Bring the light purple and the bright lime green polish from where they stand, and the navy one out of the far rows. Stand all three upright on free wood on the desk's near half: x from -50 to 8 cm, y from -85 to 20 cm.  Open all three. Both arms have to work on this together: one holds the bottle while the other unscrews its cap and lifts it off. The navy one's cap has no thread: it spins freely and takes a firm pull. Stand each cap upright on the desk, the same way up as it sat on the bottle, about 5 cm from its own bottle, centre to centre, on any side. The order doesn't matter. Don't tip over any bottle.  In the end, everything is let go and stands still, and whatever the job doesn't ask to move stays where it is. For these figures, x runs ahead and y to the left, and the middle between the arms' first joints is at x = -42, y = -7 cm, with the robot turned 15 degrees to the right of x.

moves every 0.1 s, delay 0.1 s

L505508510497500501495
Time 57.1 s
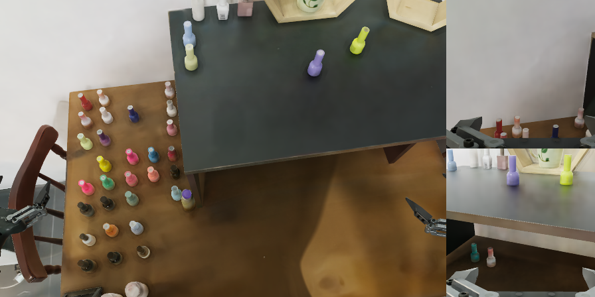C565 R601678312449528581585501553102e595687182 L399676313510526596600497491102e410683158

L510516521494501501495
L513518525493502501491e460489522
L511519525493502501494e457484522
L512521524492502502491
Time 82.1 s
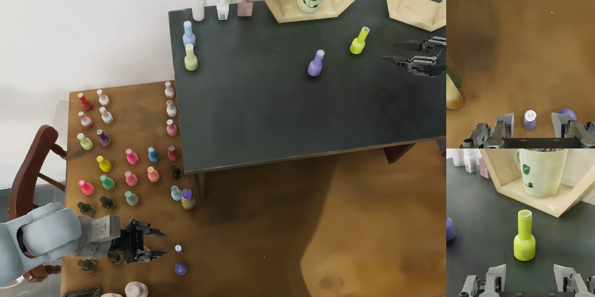C565 R591663388432546557564500577049e635609260 L464726286557582509516500401039e361617232

R473515518
R474516517
R485511511
R489511510
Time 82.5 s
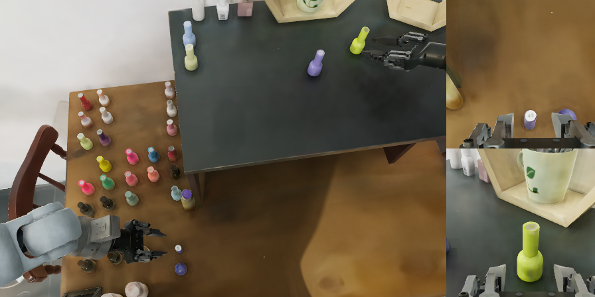C565 R580668394432547556563500577049e631607267 L464726286557582509516500401039e361617232

R490510512
R490511510
R496506506500501500460
R501503503500501500460
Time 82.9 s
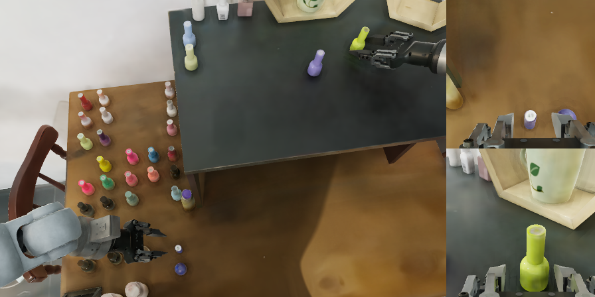C565 R577671397432547556564500577039e629607271 L464726286557582509516500401039e361617232

R502501501500501500461
R502501500500501500472
R501501500500500500472
R502501500499500500472
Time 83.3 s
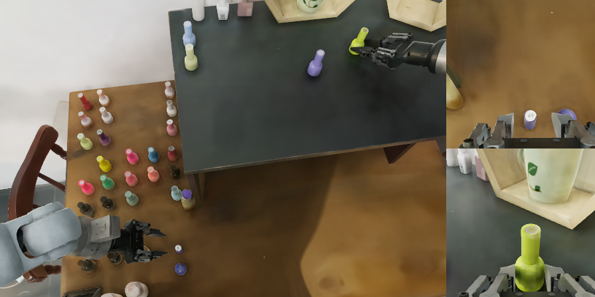C565 R577671397432547557564500577029e629607270 L464726286557582509516500401039e361617232

R504487498
R506473496
R504476497
R501491499
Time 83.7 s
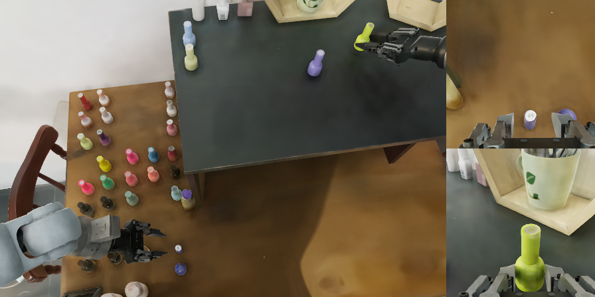C565 R579664397432547557565500576029e630606269 L464726286557582509516500401039e361617232

R500501498
R501502499
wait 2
R495501486500497500490
R489501472500494500490
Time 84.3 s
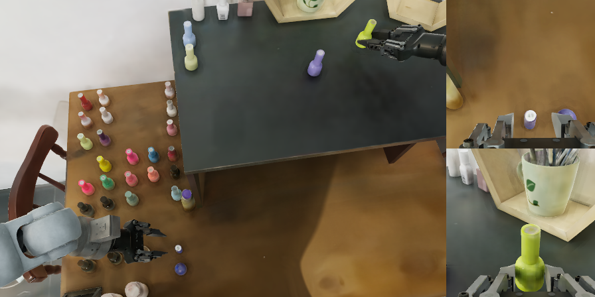C565 R578664396432547556564500577029e631606267 L464726286557582509516500401039e361617232

R485499466500493500490
R483498466501493500490
R483497467501493501490
R484498466500493501490
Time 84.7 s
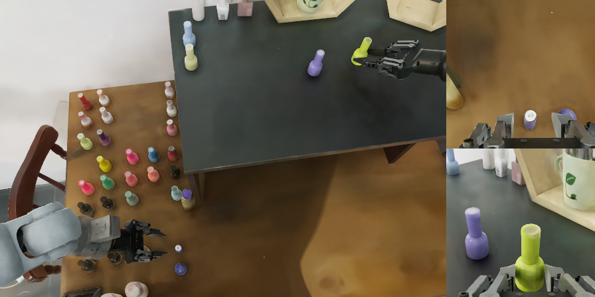C565 R573665381427547549555500583029e635609258 L464726286557582509516500401039e361617232

R484498467500493501490
R483498467500493501490
R484499466500493500490
R484498466500492501490
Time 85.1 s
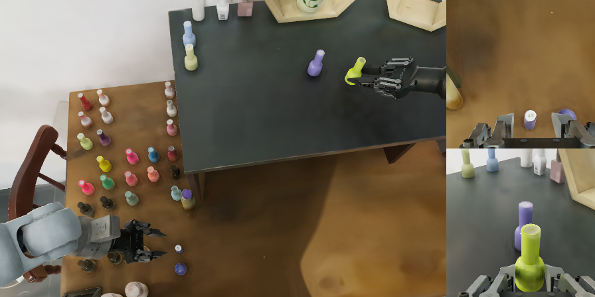C565 R568665367422548541547500588029e639614250 L464726286557582509516500401039e361617232

R484497467501492501490
R485498468501493500490
R484497467500493501490
R483496467500493501490
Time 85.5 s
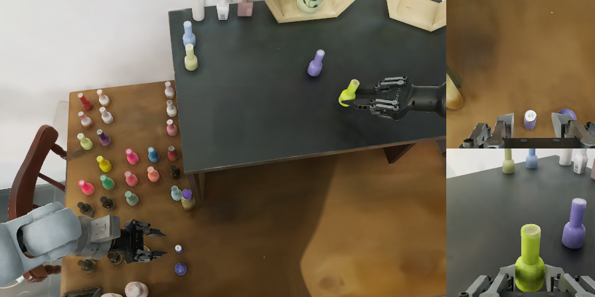C565 R563666353418548532537501593029e641621242 L464726286557582509516500401039e362616233

R484496467501493501490 L500500497500508503500
R484496467501493501490 L501499494500516506500
R484497467501493500490 L501498496501519507500
R484496467501493500490 L500498497501518506500
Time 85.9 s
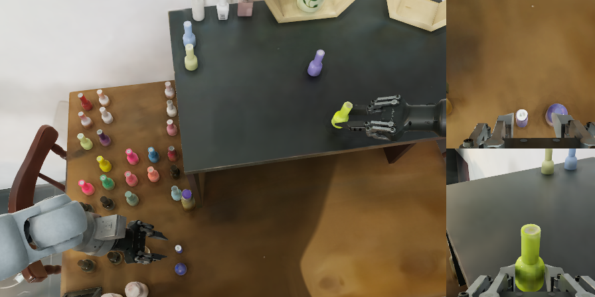C565 R557666339416548524528501596029e642629235 L465726284552585498498500400039e364613240

R484496467501493501490 L500498498501518506500
R485497468501493501490 L500498498502518507500
R485498467500493501490 L501497497503518507500
R484497467500492500490 L501497496502518506500
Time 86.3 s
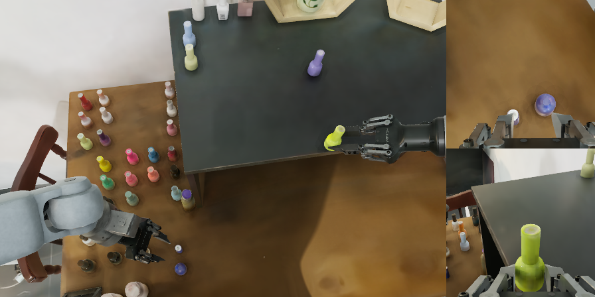C565 R553665327413547517519500598029e641636230 L465725282543589488474500403039e369609250

R484498467501492500490 L501498496503519506500
R485499467501493500490 L501498498504519506500e515495520
R484503467500494501490 L502497496503518505500e514496518
R483505468500494501490e498505486 L503498494503518505500
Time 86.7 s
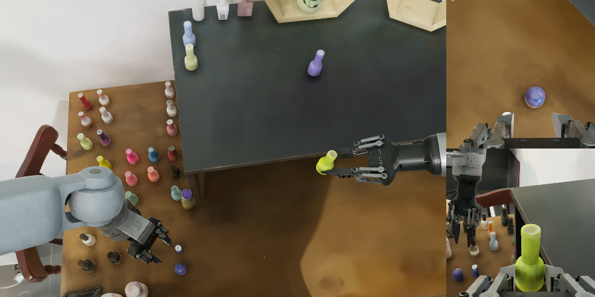C565 R546666312412547507508500600029e640641224 L465724281530594481446500416039e377604261

R481510470500495500490e498501487 L502499495504519505500
R480514473500496500490 L503498495504519504500
R479519478500497500490 L503498496504519503500
R478523481 L503498496504519503500e513498513
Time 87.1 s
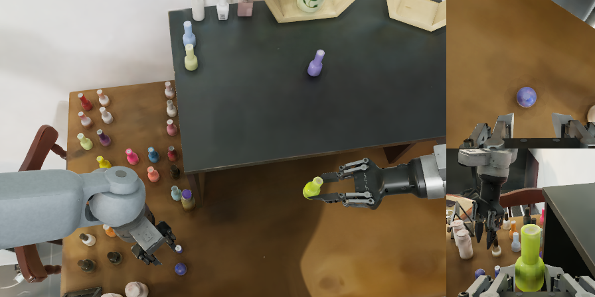C565 R539671301412547502502500600029e640643219 L466724279518596480425500434039e384601268

R478526485 L503498497504519503500e512500512
R479527487 L504499495503520502500
R479528488 L504499496503520501500
R479528488 L504499497503519501500
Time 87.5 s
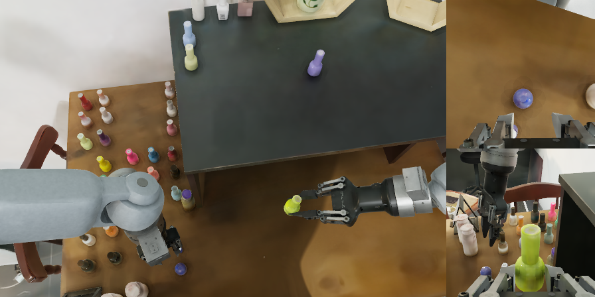C565 R531682296412547502502500600029e639643218 L468723279509598481409500458039e389599273

R479529488 L504499498503519501500
R479529488499500500490 L504500498503519501500
R479529488 L503500499503520501500
R479528487499500500490 L504499499503520500500e507503507
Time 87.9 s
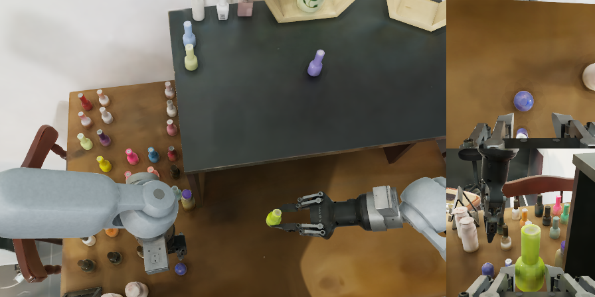C565 R523694293412547503503500600029e640639222 L470723278503599484401500485039e395597277

R479529487 L504499499503519500500e505505505
R479528487 L505500498502519500500
R480529488500500500490 L505500498502520500500
R481529487 L505500499503519499500
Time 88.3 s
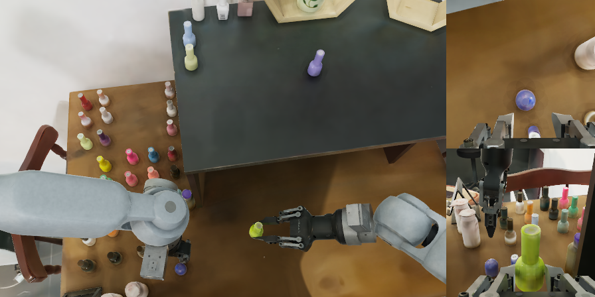C565 R514705289411546505505499600029e640629237 L472723279498599488401500514039e398597279

R482531484 L505500499503519499500
R483536480497498496490 L505500498502519499500
R480532485 L506500499502520499500e501508503
R479529487 L506500499502520499500e499509503
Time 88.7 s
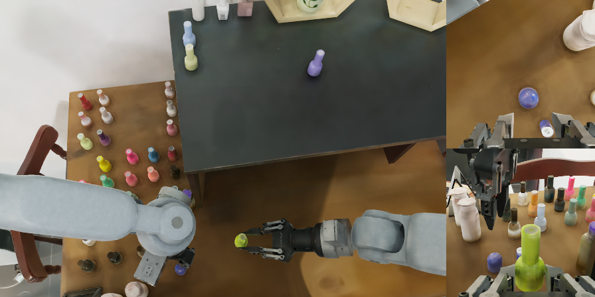C565 R507717285412547506506499600029e632615266 L474723279496600493409500542039e400597281

R480530487 L507501498502519498500
R480530488499500500490 L507500499502519498500
R480529488 L508500498501519498500
R479529489 L509501498501519498500
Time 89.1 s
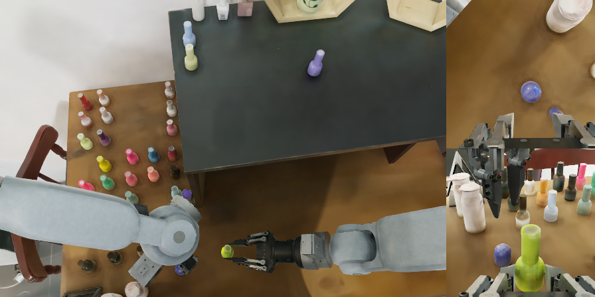C565 R500727281412548506506500600029e624621281 L477724279497600496423500564039e401599282

R479529490500500501490 L510502498501519498500
R480529491e465527535 L511502498501519498500e511493504
R485529493e463522533 L516502500501515498500e521487507
R490527495 L516503502501511499500
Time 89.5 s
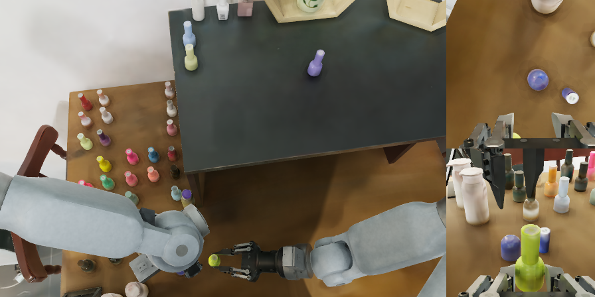C565 R491739277412546506506500600029e612632293 L483724277499600499445501584039e405599284

R494524497 L516503503501508499500
R496513500e479507515 L510502503500504499500e519486504
R498506501e480499515 L510501502e524481503
R500505500 L509502506
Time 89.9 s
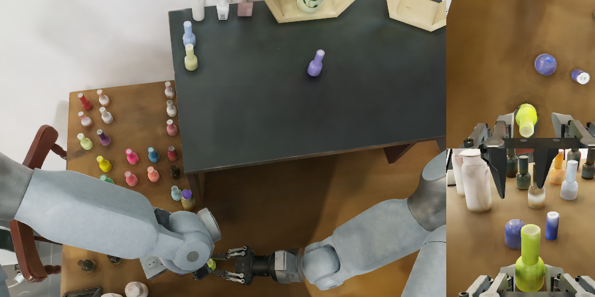C565 R490746276412547506507500600029e604637299 L488725278500600499452501588039e412596287

R500505501 L511503504
R499503501 L510502503
R499502500e488499508 L509501503e514494502
R499502501e486498509 L508501503e514492502
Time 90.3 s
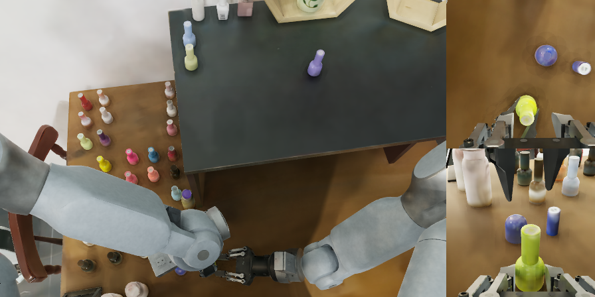C565 R490747276412547506507500600029e601637301 L492726278500600499452501588039e418594288

R500503500 L506501504
R501503502 L506501503
R501503502 L506501502
R501502501 L504501502
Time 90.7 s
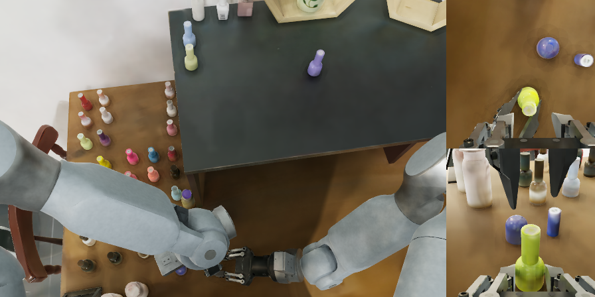C565 R489747276412546505506500600029e598636303 L493727279500600499452501588039e422592289

R501502501e494499503 L503500501
R501502501e494500503 L502499501
R501503500 L502499501
R501502501 L502500501
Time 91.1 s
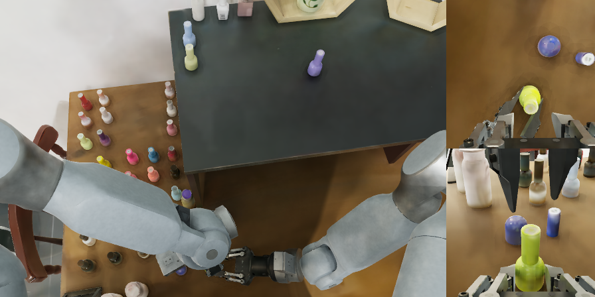C565 R489747276411546505506500600029e597636304 L494727279500600499452501587040e422593289

R501502501 L502500501
R501502501
R501502501
R501502501
R501502501
R501502501
R501502501
R501502501
R501502501 L498512499500500500494
R501502501 L495525498500500500494
R501502501 L494529496
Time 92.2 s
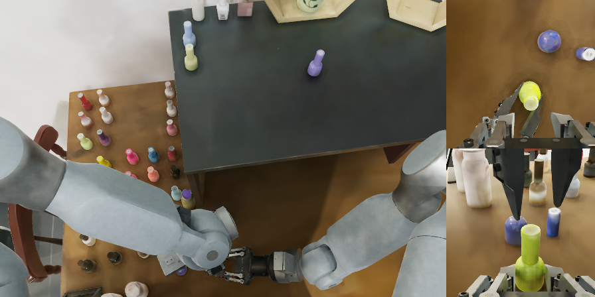C565 R489747276411546505506500600029e597636304 L494729279501600500452501588037e423595290

R501502501 L496526498
R501502501 L498515500500499501466
R501502501 L497505500500499501466e497509502
R501502501 L499500500500500500478e495505500
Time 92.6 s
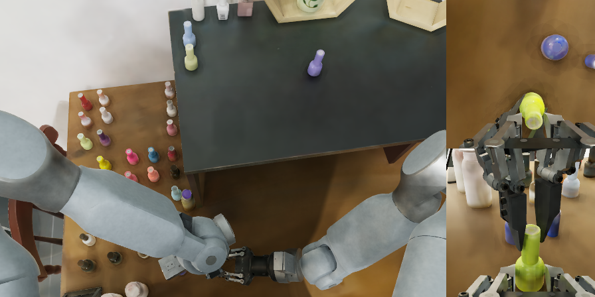C565 R489747276411546505506500600029e597636304 L493738279500600500451500587016e424602293

R501502500 L499500500500500500485
R501502501 L499500500500500500485
R501502501 L499500500500500500485
R501502500
R501502501
R501502501 L500500500500476500490
R501502500 L500500500500452500490
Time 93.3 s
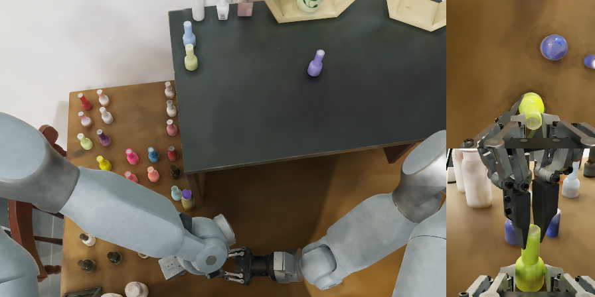C565 R489747276411546505506500600029e597636304 L493738279500600499439500579016e421606293

R501502500 L500500500500446500490e475538500
R501502501 L500500500500446500490e469548498
R501502500 L501501499499445499490
R501502500 L500500500500445500490
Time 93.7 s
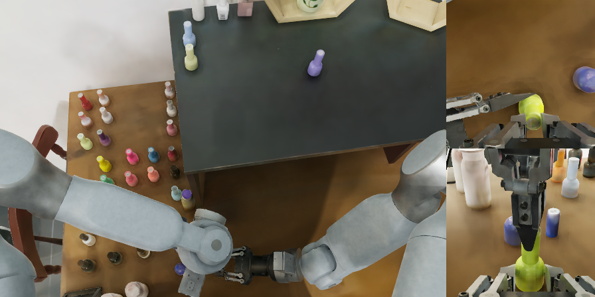C565 R489747276411546506506500600029e597636304 L491738280501600500402501519016e415616292

R501501500 L500499500500460500490
R501501500 L500499500500476500490e490522496
R501502500 L499499500499480500490e490520496
R501502500 L499498500499480500490
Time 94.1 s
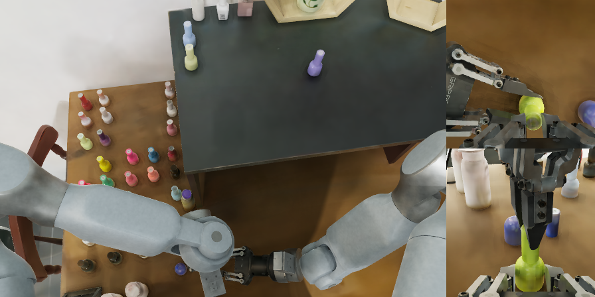C565 R489747276411546506506500600029e597636304 L490737279501600500407501463016e410625291

R501501500 L499493501500489501490
R502501500 L499489500500497501490
R502502500 L499478500
R501502500 L499469500
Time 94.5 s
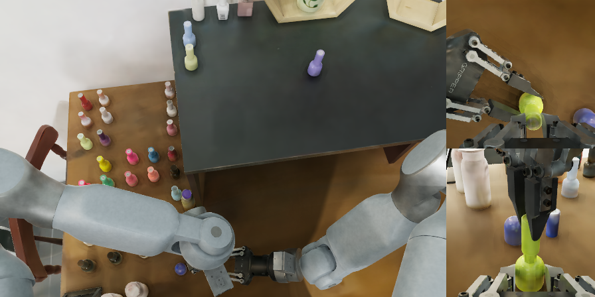C565 R489747276411546506506500600029e597636304 L490732279501600500411500454016e409626290

L499479500
R502501500 L500494500
R502501500
R501502500
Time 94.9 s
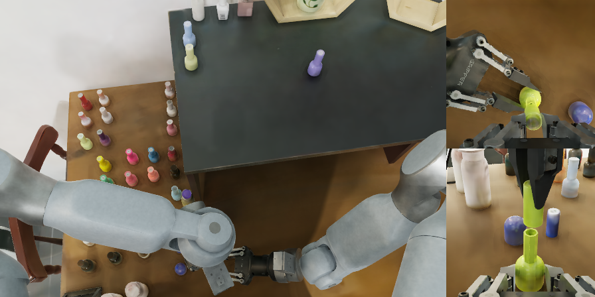C565 R489747276411546506506500600029e597636304 L490727279500600500411500454016e407622289

R501502500
R502501500
R502501500
R501502500
R501502500
R502501500
R502501500
R501502500
R501502500
R502501500500501499518 L498500513
R502501500500501499518 L496500527
R501501500500501500515 L495505534
R497497499500500501505 L496511532
R510489499 L497522520e503502501
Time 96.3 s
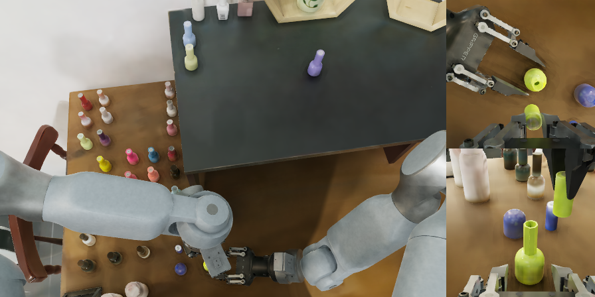C565 R490749276412548506507500600044e599635303 L489729289500600500411500455016e407623289

R522480498 L498530509e505509502
R527474500 L498530501
R523471502 L500527501
R517474503 L500521502
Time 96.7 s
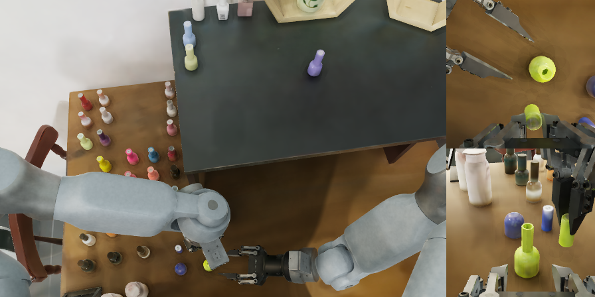C565 R499742277412548506507500600045e605628299 L488739291500600500411500454016e408626290

R514472505500501501500e532476472 L500514501
R513468507e537474464 L500508502
R513464512 L500507502
R508475509 L500505502e498508498
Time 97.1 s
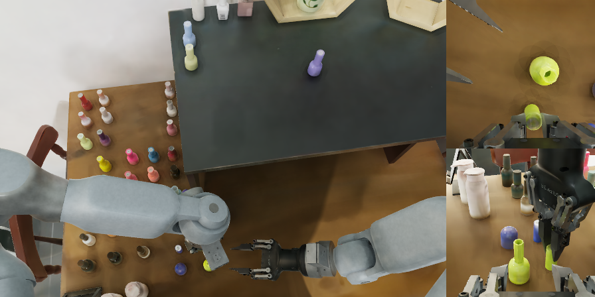C565 R506729280412547507508500600045e618616288 L488745291500600500411500454016e409630290

R509476508500501500500e521482470 L501503501e497507498
R512470508e527479459 L501502501
R512463513501503501500 L500502503
R507474509 L500501502
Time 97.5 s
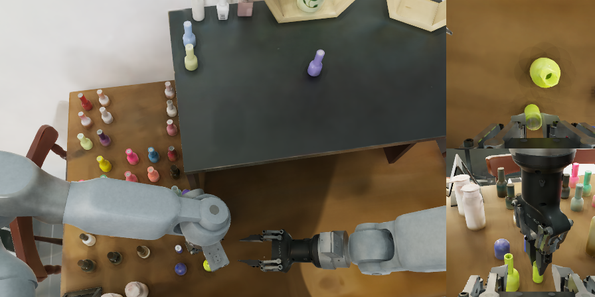C565 R510720283413548507508501600045e625607277 L488746291500600500411500454016e409632290

R508475506 L500501502
R512471507e511479467 L500501502
R513465511e508474464 L500500502
R508475510 L500500502
